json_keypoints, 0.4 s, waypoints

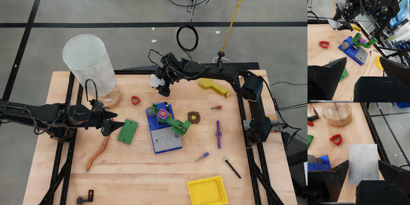R 271 3 76, 18 56 -81, 97 -22 7, 68. L 16 173 218, 19 -86 -48, -65 -47 59, 78. Camera -271 15 1049, 40 1 -92, 1 -100 -1
{"right": {"points": [248.7, -65.0, 172.7, 227.8, 12.0, 72.9, 313.4, -7.0, 79.0]}, "left": {"points": [-7.0, 275.7, 275.6, -16.5, 149.5, 247.1, 48.0, 196.3, 189.1]}}

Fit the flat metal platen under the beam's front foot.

{"right": {"points": [220.4, -78.1, 190.7, 215.9, 11.3, 107.4, 260.0, 14.8, 121.7]}, "left": {"points": [-15.5, 247.2, 253.1, 14.8, 121.2, 261.1, 56.7, 165.4, 182.7]}}
